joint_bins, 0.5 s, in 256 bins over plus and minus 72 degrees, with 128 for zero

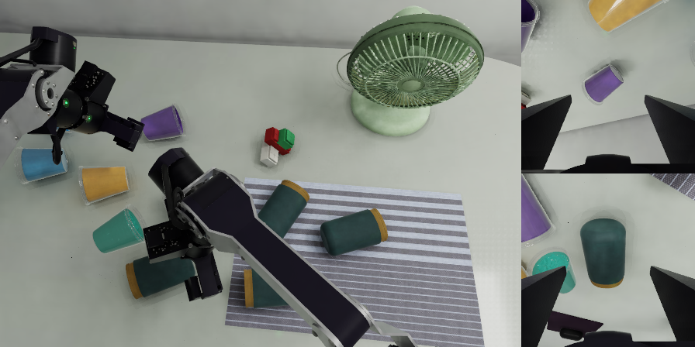R joints 47 140 127 -62 -16 -65, 322 135 112, -4 37 -93, -91 -39 -11, 88. L joints 2 128 116 -52 7 22, 540 291 154, 44 -11 -89, 35 94 5, 87. Camera 146 -9 744, 47 5 -88, 9 -100 0

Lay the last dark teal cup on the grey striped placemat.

128 128 126 130 128 128 255 128 128 128 128 128 128 254
